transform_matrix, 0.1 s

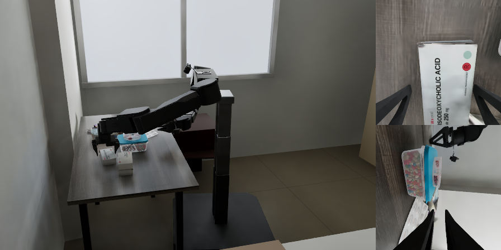R 378 -59 103, 97 24 -8, 7 6 100, 16. L 663 150 41, 7 -17 -98, -95 -31 -2, 93. Base. Camera 292 1880 829, -4 -94 -34, -100 5 0
right matrix: -0.245 0.071 0.967 0.378 0.969 0.059 0.241 -0.059 -0.040 0.996 -0.083 0.103; gripper: 0.016
left matrix: 0.301 -0.951 0.074 0.663 -0.935 -0.309 -0.175 0.150 0.189 -0.017 -0.982 0.041; gripper: 0.093
base: 0.000 0.000 0.000

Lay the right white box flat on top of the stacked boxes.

right matrix: -0.245 0.071 0.967 0.378 0.969 0.060 0.241 -0.059 -0.041 0.996 -0.083 0.103; gripper: 0.017
left matrix: 0.301 -0.951 0.076 0.664 -0.935 -0.310 -0.175 0.150 0.189 -0.018 -0.982 0.038; gripper: 0.094
